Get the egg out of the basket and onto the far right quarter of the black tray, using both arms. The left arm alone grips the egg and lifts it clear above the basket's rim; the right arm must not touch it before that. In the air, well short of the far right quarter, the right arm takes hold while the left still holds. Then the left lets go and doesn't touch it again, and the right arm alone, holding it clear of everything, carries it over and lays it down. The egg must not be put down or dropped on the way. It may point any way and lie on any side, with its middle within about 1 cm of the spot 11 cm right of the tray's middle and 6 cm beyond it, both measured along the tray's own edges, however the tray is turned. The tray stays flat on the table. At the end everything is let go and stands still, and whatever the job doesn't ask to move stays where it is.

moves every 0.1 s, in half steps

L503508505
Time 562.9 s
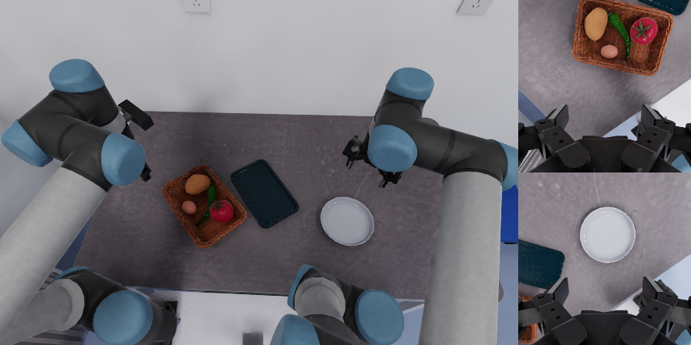C557 R570663350499600495576497435085 L420656352501600498576498435085

L513534520
L528572539500504500500
L542618556500506500500
L557664566500508502500
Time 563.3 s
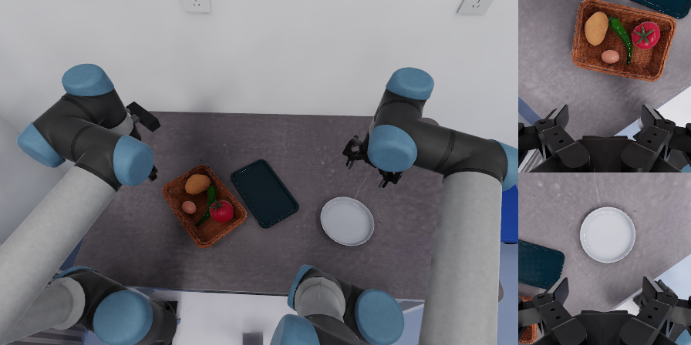C557 R570663350499600495576497435085 L423663356502600499575498434085

L563702567500510502500
L565730558500512502500
L561746541500512502500
L555746522500512502500
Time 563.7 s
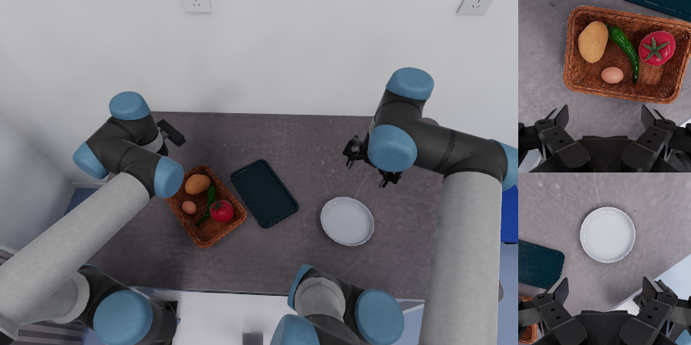C557 R570663350499600495576497435085 L431688364501600500572499431085

L544734502500512502500
L532708486500512502500
L519672477500510502500
L510628475500508502500
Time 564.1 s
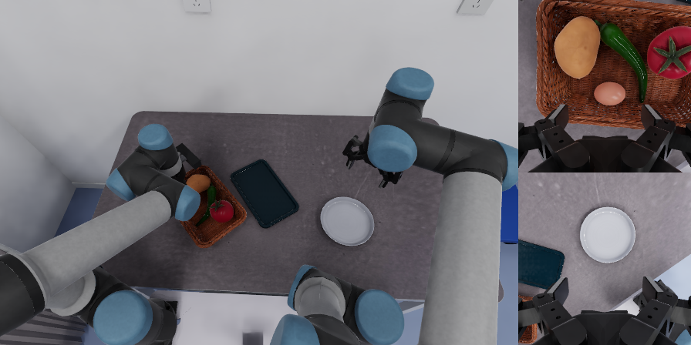C557 R570663350499600495576497435085 L436713365501600500569500427085

L503584479
L501550485
L500528490
L498516492
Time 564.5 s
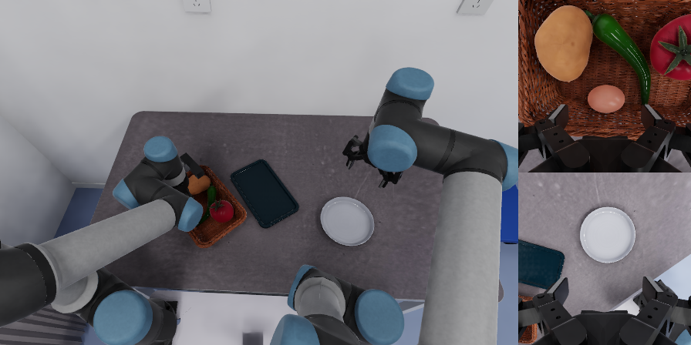C557 R570663350499600495576497435085 L436721363501600501567500426085

L499510494
L497508495
L497506497
L497504497
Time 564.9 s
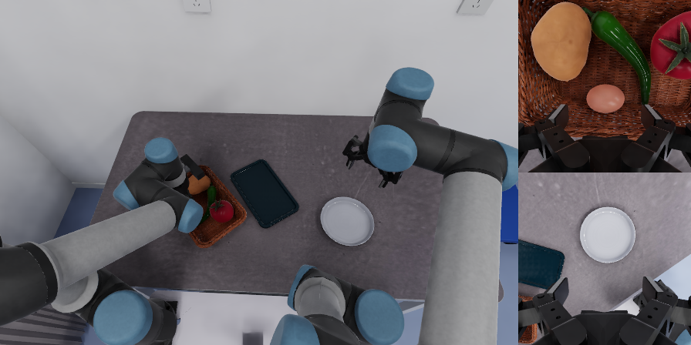C557 R570663350499600495576497435085 L436722363500600500567500426085

hold
hold
hold
hold
L500506500500500500489
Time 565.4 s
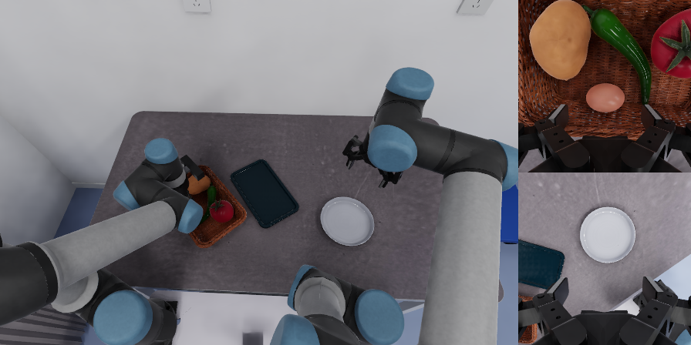C557 R570663350499600495576497435085 L436722362500600500567500426085

L500514500500500500489
L502522500500500500489
L502526500
L502526500
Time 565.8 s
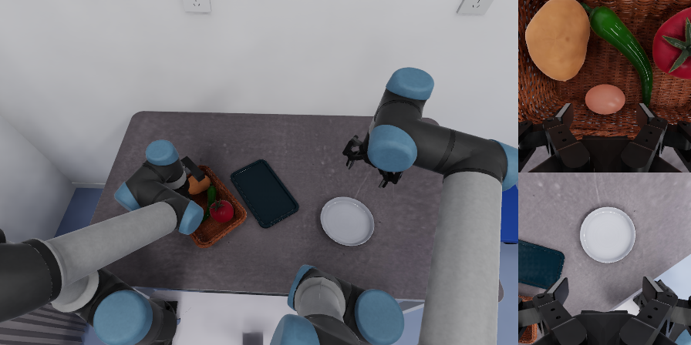C557 R570663350499600495576497435085 L436724362500600500567500426074

L500524500
L500520500
L500520502
L500518502
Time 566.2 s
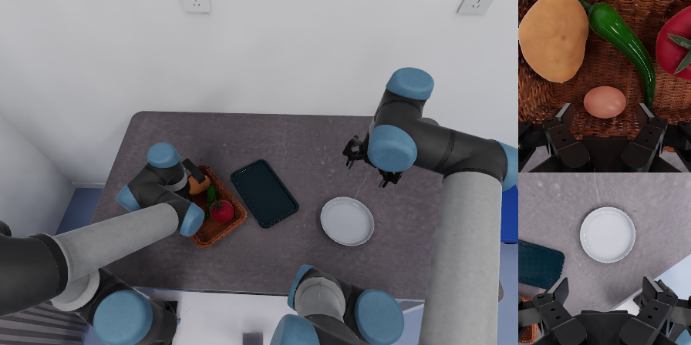C557 R570663350499600495576497435085 L436727362500600500567500426074

L500516502
L500516500
L500514500
L500512500
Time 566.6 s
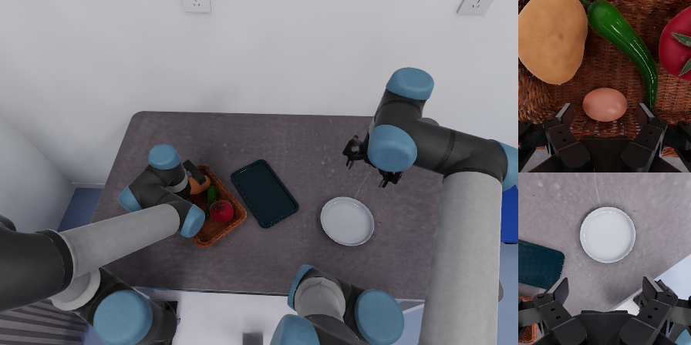C557 R570663350499600495576497435085 L436729362500600500567500426074

L500512500
L500510500
L500510500
L500510500
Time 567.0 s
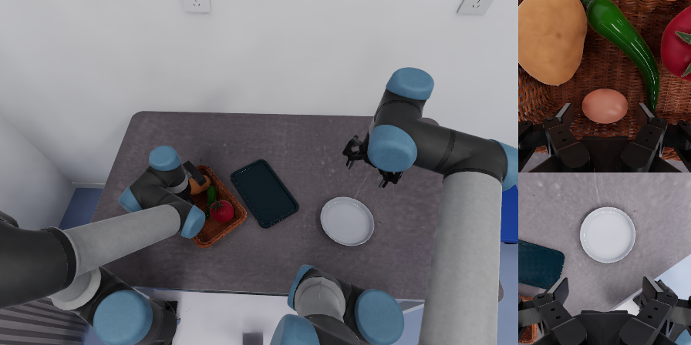C557 R570663350499600495576497435085 L436730362500600500567500426074

L500510502
L500508502
L500508502
L500508500
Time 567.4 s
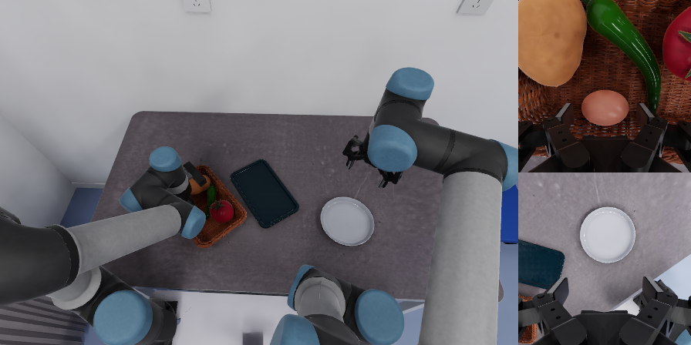C557 R570663350499600495576497435085 L436731362500600500567500426074

L500508500
L500508500
L500508500
L500508500
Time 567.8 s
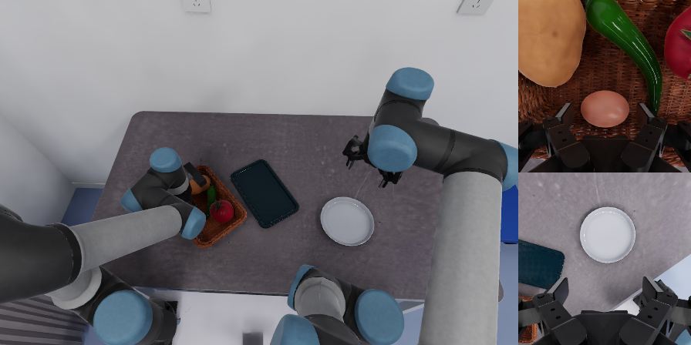C557 R570663350499600495576497435085 L436732362500600500567500426074

L500506500
hold
hold
hold
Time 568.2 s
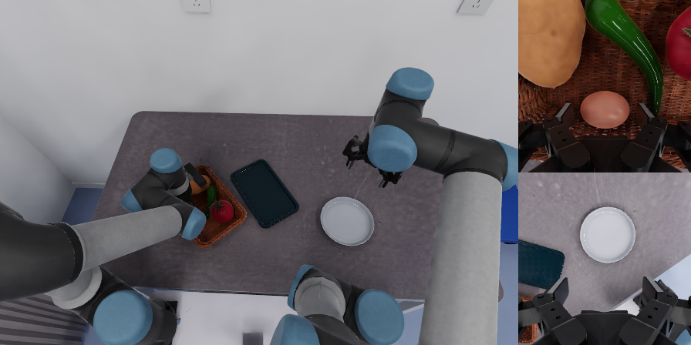C557 R570663350499600495576497435085 L436733362500600500567500426074

hold
L500500502500502500460
L500500502500502500460
L500498500500502500460
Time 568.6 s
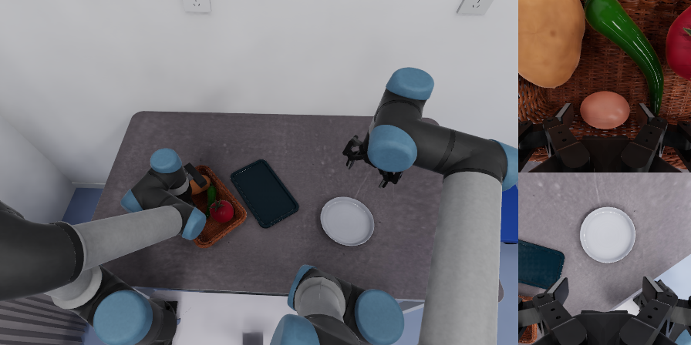C557 R570663350499600495576497435085 L436733362500600500567500426069

L500498502
L500498502500500500460
L500498502500500500460
L500498500500500500460
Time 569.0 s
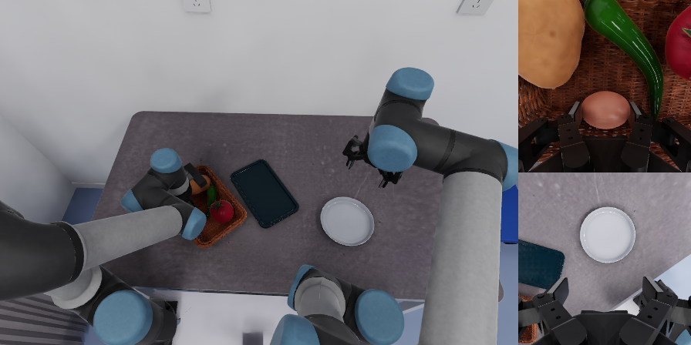C557 R570663350499600495576497435085 L436733362500600500567500425053

L500498500500500500460
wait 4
L500472500
L500444500
L505404503507504488490
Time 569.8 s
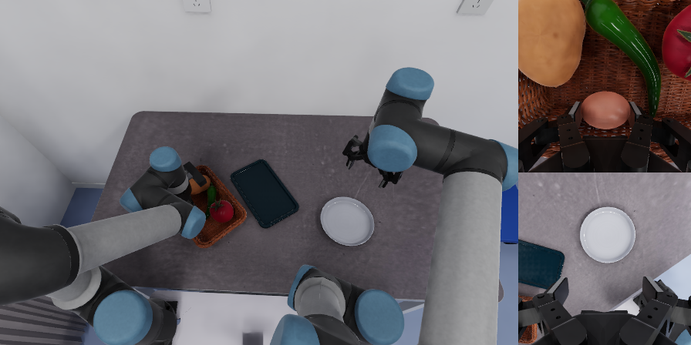C557 R570663350499600495576497435085 L436731362500600500567500425053

L509374504513510476490
L523368509520514464490
L536370512526518455490
L551384516529522450490
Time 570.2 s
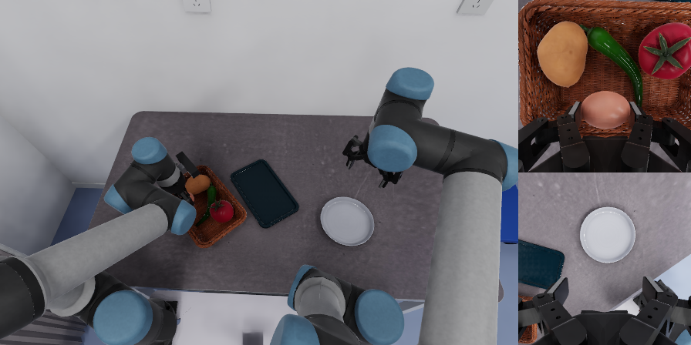C557 R570663350499600495576497435085 L438717363510599505563498423053

L565398521532522447490
L574412525532524445490
L580424526532524445490
L585430527532524445490
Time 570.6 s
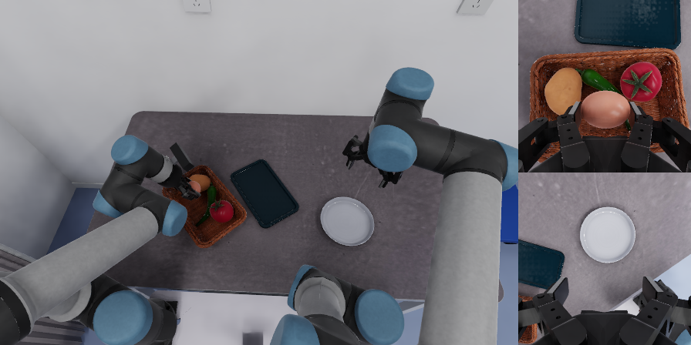C557 R570663350499600495576497435085 L447704366536592517554495416053

L585434527532524445490
L587436528532524445490
L589438528532524445490
L593436529532524445490
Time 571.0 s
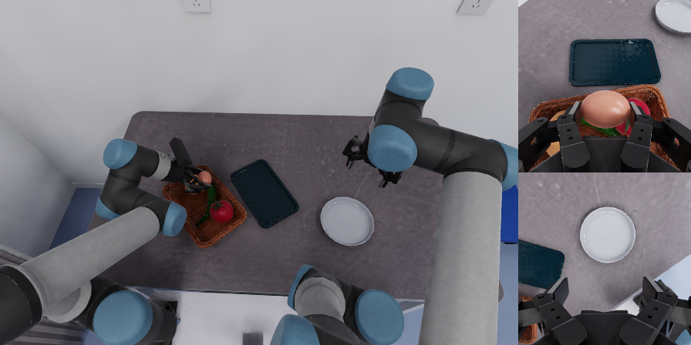C557 R570663350499600495576497435085 L458695370558578524544495410053

L598432530532524445490
L595434528529522450490
L593436527525520457490
L568454519517514469490
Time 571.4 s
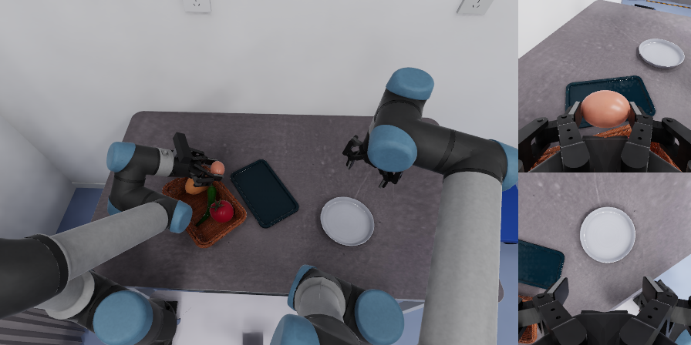C557 R570663350499600495576497435085 L469687374575561527535499406053

L546470512512508481490
L526484506505504488490
L515494503503502495490
L508500500
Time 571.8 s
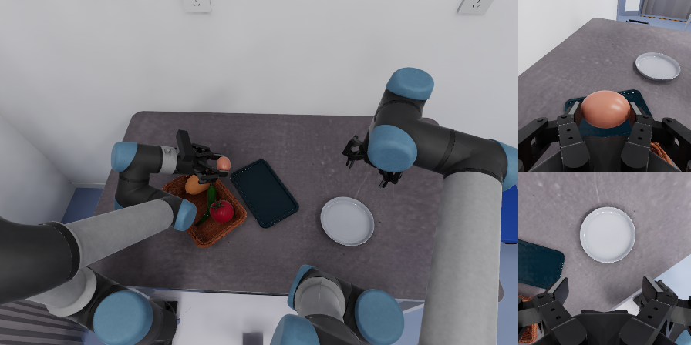C557 R570663350499600495576497435085 L473684375579555528533500406053

L504502501
hold
hold
hold
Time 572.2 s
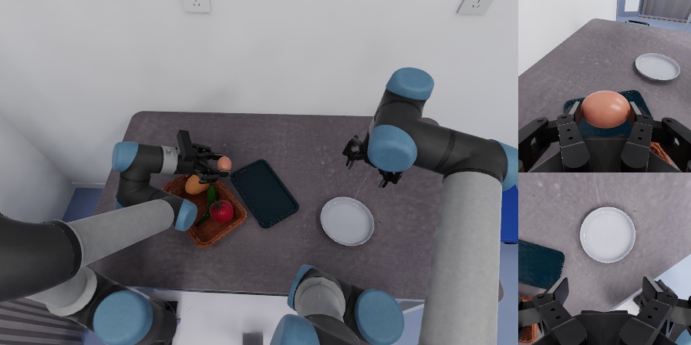C557 R570663350499600495576497435085 L474684375579555527533500405053

hold
R491502506500496502500
R470510522501486512500
R435518545502472524500
R389528570504456540500
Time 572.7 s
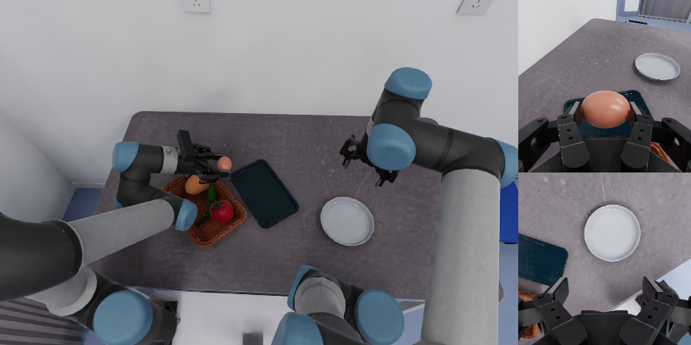C557 R567664352495600495579501439085 L474684375579555527532500405053

R343536591507438554500
R297542604510426568500
R259542609513416579500
R304532584511434563500
